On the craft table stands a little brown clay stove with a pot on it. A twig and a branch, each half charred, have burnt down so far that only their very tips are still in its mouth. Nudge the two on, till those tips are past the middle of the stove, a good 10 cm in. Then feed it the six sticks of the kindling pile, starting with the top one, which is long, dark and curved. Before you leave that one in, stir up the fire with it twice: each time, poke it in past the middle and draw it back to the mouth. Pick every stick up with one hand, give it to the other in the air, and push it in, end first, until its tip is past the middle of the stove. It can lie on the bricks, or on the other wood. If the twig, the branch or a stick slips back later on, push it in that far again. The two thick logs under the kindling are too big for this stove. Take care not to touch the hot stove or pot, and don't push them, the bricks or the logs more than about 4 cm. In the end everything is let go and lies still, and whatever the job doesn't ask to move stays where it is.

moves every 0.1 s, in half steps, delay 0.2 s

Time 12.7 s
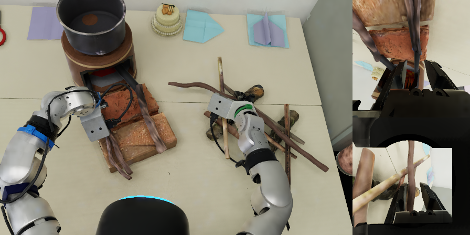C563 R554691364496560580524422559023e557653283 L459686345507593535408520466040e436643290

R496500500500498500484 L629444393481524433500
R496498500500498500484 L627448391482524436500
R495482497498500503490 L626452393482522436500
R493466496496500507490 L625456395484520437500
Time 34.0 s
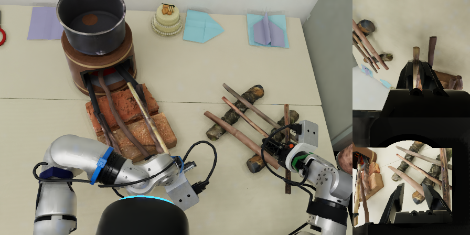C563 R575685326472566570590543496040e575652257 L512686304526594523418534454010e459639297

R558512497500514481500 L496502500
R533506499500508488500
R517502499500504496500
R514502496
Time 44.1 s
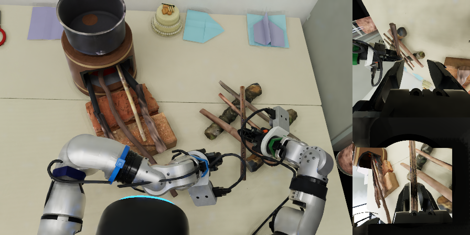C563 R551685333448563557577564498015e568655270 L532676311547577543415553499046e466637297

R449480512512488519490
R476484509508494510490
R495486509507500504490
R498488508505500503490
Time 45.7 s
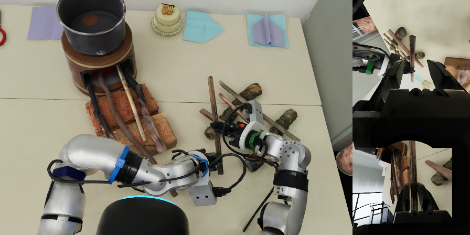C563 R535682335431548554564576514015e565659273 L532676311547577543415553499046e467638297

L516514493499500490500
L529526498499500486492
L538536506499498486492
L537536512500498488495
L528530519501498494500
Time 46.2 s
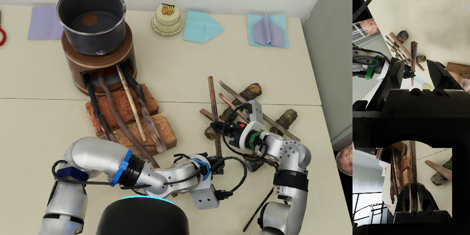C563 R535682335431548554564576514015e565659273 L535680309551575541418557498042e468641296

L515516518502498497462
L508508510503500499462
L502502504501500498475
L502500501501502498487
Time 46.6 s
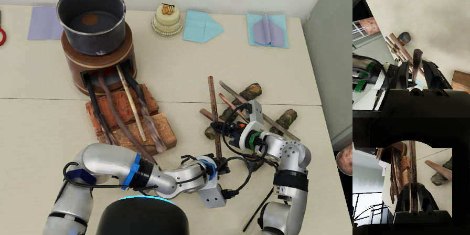C563 R535682335431548554564576514015e565659273 L540684311554574541420560497026e471645295

R498500499500500500514 L503500499500502500488
R498500499500500500513 L501500498500500500488
R498500499500500500511
R503506499
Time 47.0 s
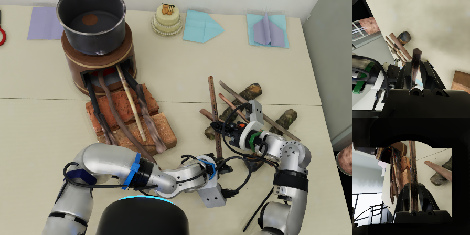C563 R535681336431548555564576514021e565659273 L540685312554574541420560497014e471645295

R503504499
R503504499
R501504498
R503504499
hold
R510492492500500500510 L481500505499494502490
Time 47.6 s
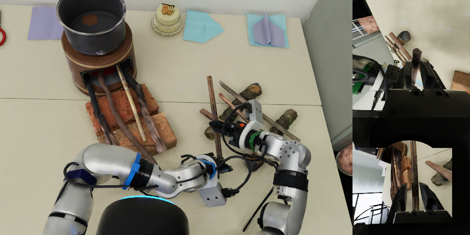C563 R535682336431548554564576514027e565659273 L540685312553573542420560496014e471645295

R521486484500500500510 L461500507498488503490
R535480476505492491517 L418502509495476509490
R543478474509486485512 L385504506491466511490
R546498481513476466507 L360510505487458513490
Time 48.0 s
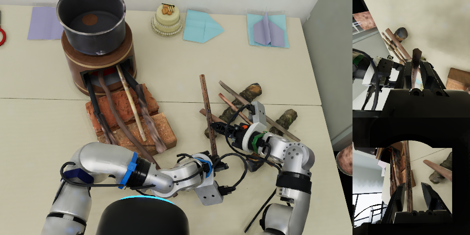C563 R537681334431548554564575514039e566658272 L535685313550575544419559491014e468645296

R540512491518468455500 L355514498484454516490
R540524498521462445500 L376518497485460514490
R546530501523460442500 L399518498486466512490
R547534502522460439500 L439516497490480508490
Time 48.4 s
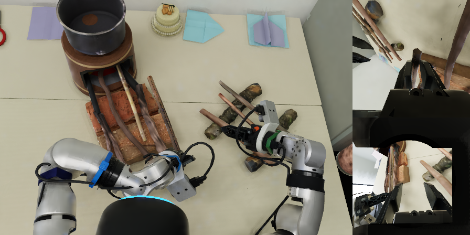C563 R544679332433556549573561530048e569651271 L511686315531582549420550466014e457643297

R549534503524460440500 L466510499495488504490
R547534507524460440500 L489508496
R545534510525458438500 L494504499
R539534513525462443500 L497502498
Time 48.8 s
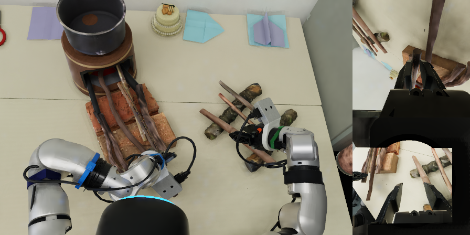C563 R552684332443570543578530555048e569647271 L501688315521585549423545454014e452642296

R534534513523464446500
R523526512518474462500
R518520508512482472500
R510510506506492485500
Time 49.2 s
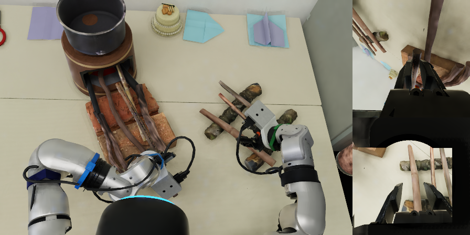C563 R557689334456580541568499574048e569648271 L501688315521585548424545454014e451642296

R507504504504496493500
R505500503
R505500503
R506500501
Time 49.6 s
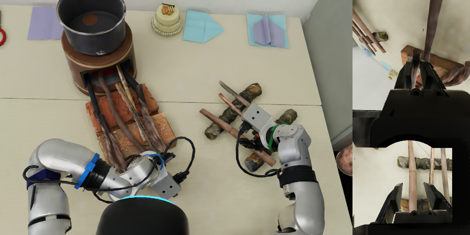C563 R558691334460582541563492577048e569648271 L501688315520585548423545454014e451642296

R506500501
R506500501
R503498502
hold
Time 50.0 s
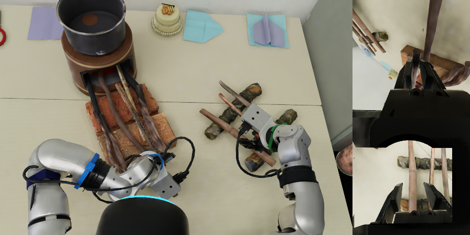C563 R558691334460582541562491578048e569648271 L500688315520585548423545454014e451642296

hold
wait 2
R496508502 L493502512501502498490
R494516506 L486502524
R487534513497500501500 L471500553503502495490
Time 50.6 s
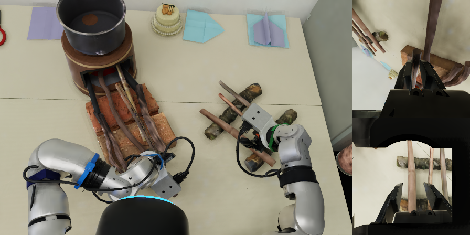C563 R559691335461582542562490578048e569649272 L500689315520585548423544454014e450642295

R482548519 L463496571502504492490
R484550519495502501500 L454498586501504494490
R489538519 L456496590500504496490
R496522511 L458496591
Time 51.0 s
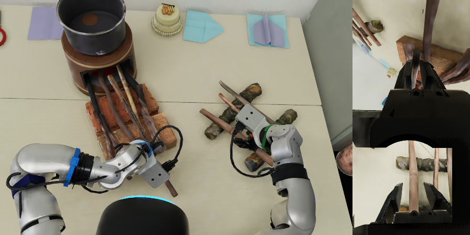C563 R556697337460582540562492578048e566651274 L493690324521584549424546454014e443642293

R499510506 L455494592
R501502503501498498460 L458496582
R499502502500498500460 L463496574503502495490
R496500502500498500465 L478500552506502494490
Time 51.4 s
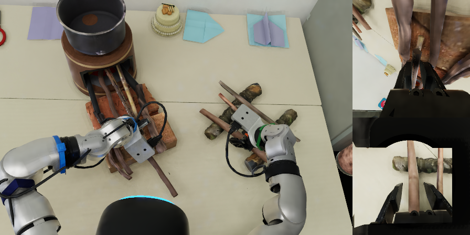C563 R555701338460582540563493577041e564653277 L484691339522585549423546455014e438641291

R497500501500498500475 L490508536507502492490
R497500501500498500475 L499510518506500494490
R498498499500500500475 L499510509
R500486500 L502502504502498497514
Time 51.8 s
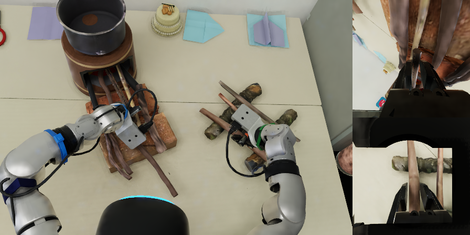C563 R555701339460582540563493577025e564653277 L480692347525583550424549457014e439642291

R498472499 L501502503501500498513
R493452500497504505490 L502502501499500497510
R480438502495506513490 L503498502
R453436505488514532490 L504496500
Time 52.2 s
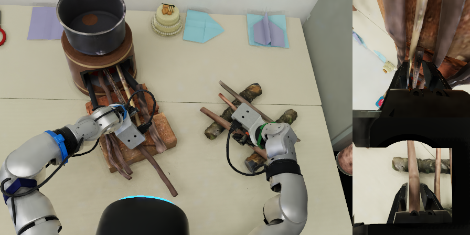C563 R555699339461583540563492577025e564652277 L480693348525582552424549458024e439643291

R433442507481522544490 L503494499
R412452508476530556490 L500474493
R402460509473532561490 L496456486
R396464511472534563490 L512430468504502498521
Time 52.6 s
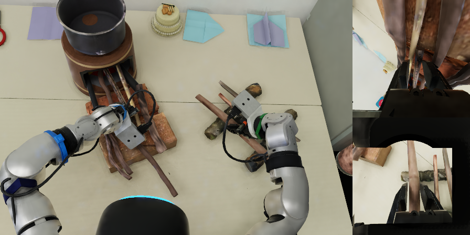C563 R547688340450578539569508572025e563649279 L480693348525582551424549458025e439642291

R395464512474534564490 L536414451508508495521
R402466512473532561490 L570418430511512493513
R411466510476530560490 L596430417515516490500e505496503
R434476505480524546490 L615448408517518491500e530512520
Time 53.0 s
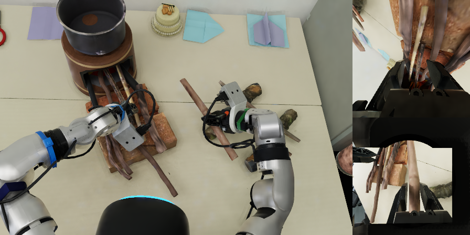C563 R529683343434564540573543553025e557650283 L481683342526581553423550460044e436638289

R454478503486518536490 L619454408519518491500
R477482503495508520490 L618470414519518491500
R486486501498502511490 L619482421521516489500
R494494499 L600496441518512492500
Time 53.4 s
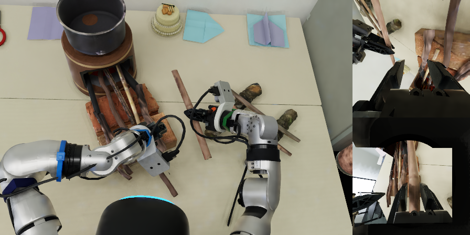C563 R518681344426551544566565536025e553655285 L501676326536576555422556474045e442639292

R494496499 L583500458516508493500
R492494498 L544500484511502497500
R492494498 L523498497508500498500
R494496499 L503496506
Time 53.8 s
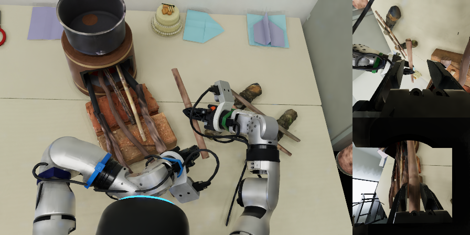C563 R518680344425550544566567535025e553655285 L520675314545569556422562487045e458641297

R496496500 L503496502
L503494502
L503494502
L503494502
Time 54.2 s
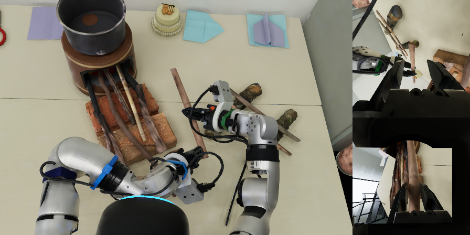C563 R517680344425549544565568535025e553655285 L521676314545568558423562487045e460642297

L502496501
hold
hold
hold
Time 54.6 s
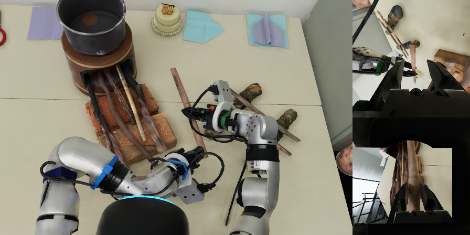C563 R517679344425549544565568536025e553655285 L521675314545567559423563488045e461642297

hold
L505506508
L511514513
L521528527
L528542535496498500500
L527540537
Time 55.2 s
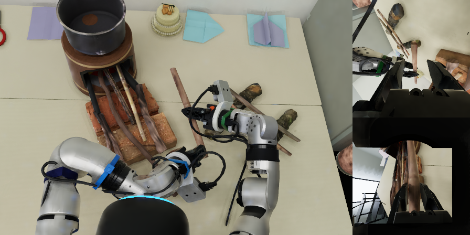C563 R517679344425549544565568536025e553655285 L523676316546566560423563489045e461642297

L523532532
L511516521498498499460
L507510509497500498460
L502504501497500498468
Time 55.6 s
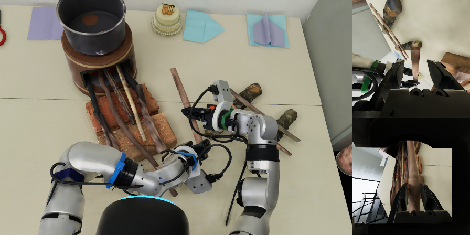C563 R517679344425549544565568536025e553655285 L527681321544567560423562487045e464646296

L501504498496500500487
R500500500500500500514 L499506497497500501489
R500500500500500500513 L499506497497500501489
R502500501500500500511 L501504498498500499489
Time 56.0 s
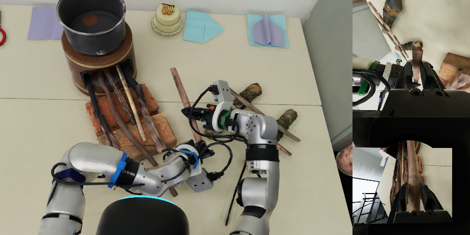C563 R517679344425549544565568536025e553655285 L527682323545567560423563487013e464647296

R501502498 L501500498498500499491
R503502499 L500500500500500500491
R504504500 L500498500500500500491
R503502499
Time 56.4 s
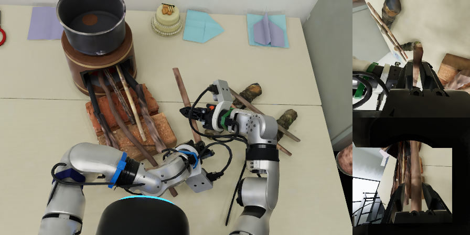C563 R516679344424549544564568536037e553655285 L527683322544568559423562486011e464647296

R503502499
hold
R513494494500500500511 L479500499495498504491
R524486486500500500511 L457502498491498507491
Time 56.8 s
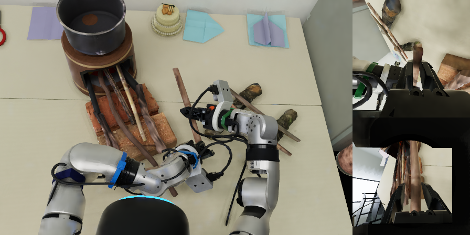C563 R517679344425549544564567536037e553655285 L527683322544568559423562486011e464647296

R547482479504496489496 L415508487484492516491
R560482473506492478491 L388514473475490522491
R579500477508486458495 L378524467473486526491
R585516483512484444500 L384530468474484524491
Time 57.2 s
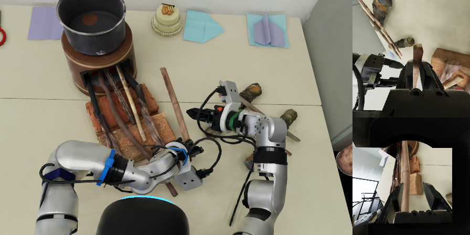C563 R523677342426551545567565537041e557653283 L517683323537573557420557480011e457645296

R596528487514482434500 L422528475481490517491
R600532487516480430500 L446524485486492512491
R608532490515480428500 L476516490491498507491
R610534491517480429500 L487512495495498504491
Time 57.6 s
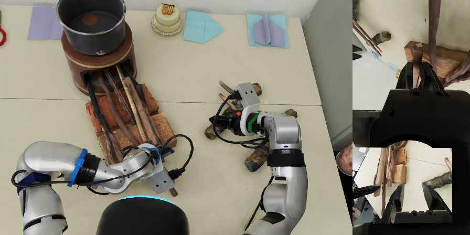C563 R539678338441569543579539547038e563647279 L499686319524583550417544466011e446642294

R610536495517480429500 L494510494
R609536497516480430500 L496508495
R599540501515480432500 L496508495
R593540504514482436500 L497508498
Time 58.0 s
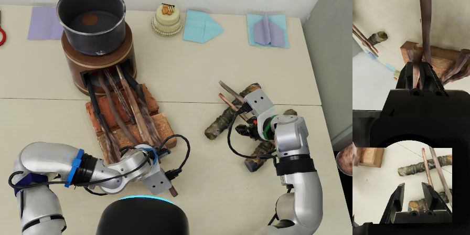C563 R557683337467584544581501559038e567644275 L497687319522585549417542464011e445642294

R568530507512486452500 L497506498
R550518506510492467500
R527506505507496481500
R520500502504500489500
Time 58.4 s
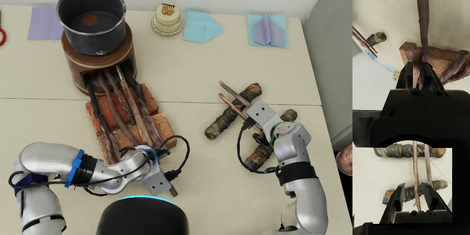C563 R570690336489588547570473566038e569645272 L497688318522585548416541464011e445642294

R512498503501502494500
R513498501
R513498501
R512496503
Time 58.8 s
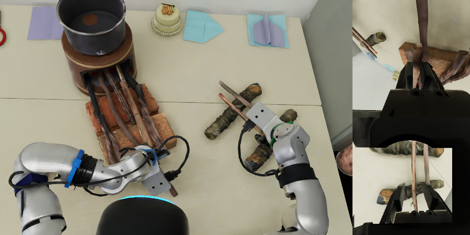C563 R571691337493587548567468567038e570645271 L497688318521585548416541464011e445642294

R508496502
R503498502
hold
hold
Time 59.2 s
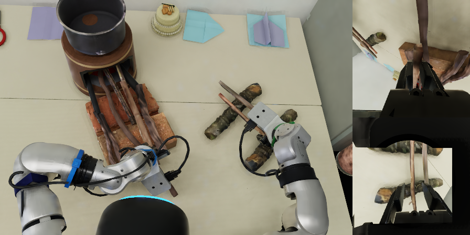C563 R573691337495587548567467566038e570645271 L497688318521585548416541464011e445642294

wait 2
R501508503 L491496511
R500516507 L484494523501500498491
R501534517 L469492549502500497491
R504550521 L459490569503500495491
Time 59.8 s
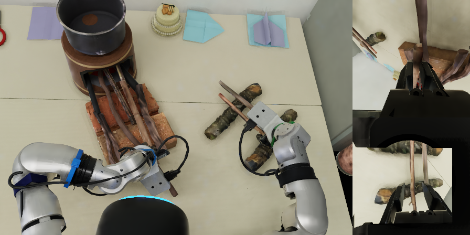C563 R572691337495587549567467566038e569646272 L496688319521585548416541464011e444642293

R506550517 L452492585
R508542514 L455494592
R508526507 L455496596
R506516501 L452492597
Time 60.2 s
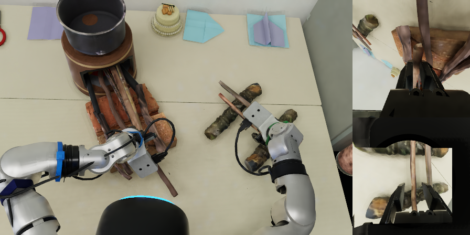C563 R572698341494587549568467566038e566649275 L488688330521584549416542465011e438640291

R505504499498500499461 L458492587
R501502498498498499461 L465494575
R499504497498498499475 L476504553502500497491
R498502499500498500490 L483510536505498499491
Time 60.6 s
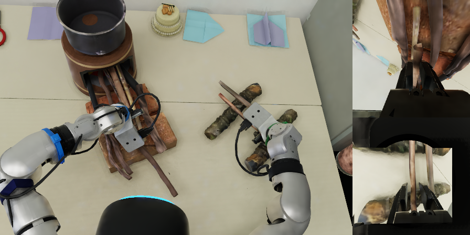C563 R573700342495587549568467566025e565651277 L481689344522585549416542465011e438639291

R498500499500498500490 L492508521
R498498499500500500490 L496508511
R498484499 L496502507502498501522
R501470498 L498500503500500500522
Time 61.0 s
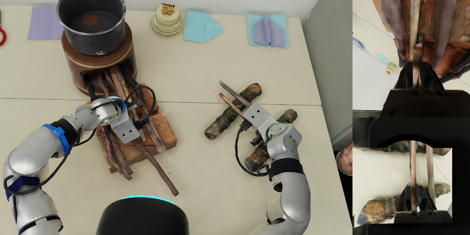C563 R573700342495587549567467566010e565650277 L478691351522584550416543466011e441641292

R489450498497504510490 L496498502500498500517
R473440498493504519490
R442444496488510537490 L500496500
R419454492484514551490 L500494500
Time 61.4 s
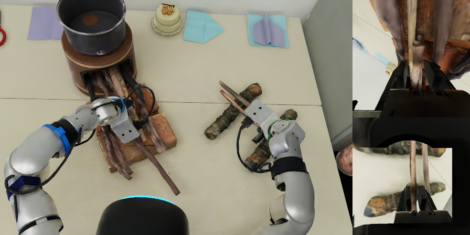C563 R572694342494587548568469566010e565648277 L477691352522584550416542466031e441641292

R394464491478518564490 L497476494
R378468490478518568490 L494460487
R372472492477518570490 L515436467504504493515
R372474492476520572490 L536420451508508491515
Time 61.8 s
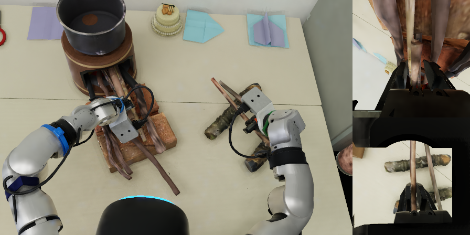C563 R558687341473587542578495562010e563645280 L476690351520584551416541465031e440640292

R371472494479518571490 L574428430514512485509
R376472494479520571490 L603442417517516482500e490508494
R395474493480516565490 L622462407520518482500e511526509
R408474494482512559490 L624468408523516481500
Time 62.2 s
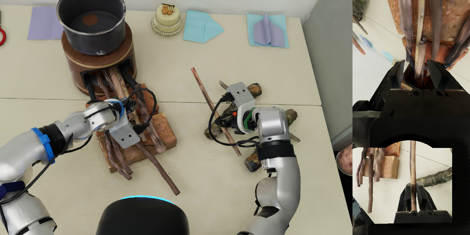C563 R536684340444575536579535551010e558646283 L482680343526581553417546470045e436636289

R444478497488510540490 L627478410526516480500
R464484497495506525490 L624490413524512479500
R483488497498502511490 L615506427522512483500
R485490498500498507490 L607510440522510483500
